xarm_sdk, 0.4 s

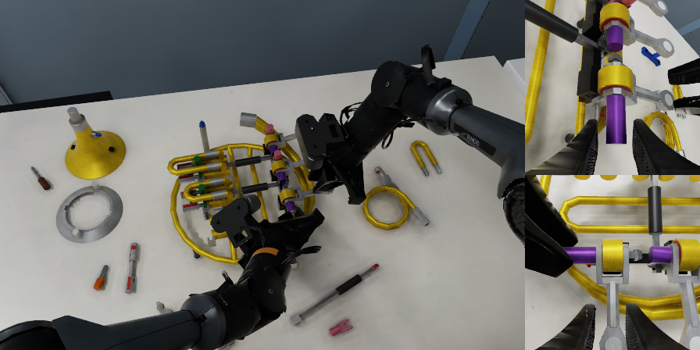R 363 -122 129, -1 40 -92, 100 2 0, 21. L 317 -68 97, 72 -48 -51, 3 -70 71, 25. Camera -5 37 736, 54 -9 -83, -17 -99 0
right.set_servo_cartesian([362.6, -121.6, 129.1, 179.8, -23.7, 91.5])
right.set_gripper_position(177)
left.set_servo_cartesian([316.6, -67.7, 97.4, 125.6, -29.3, 37.1])
left.set_gripper_position(210)

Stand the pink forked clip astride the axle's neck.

right.set_servo_cartesian([362.5, -121.6, 129.0, 179.8, -23.6, 91.4])
right.set_gripper_position(179)
left.set_servo_cartesian([303.7, -59.4, 104.9, 125.7, -29.2, 37.0])
left.set_gripper_position(213)
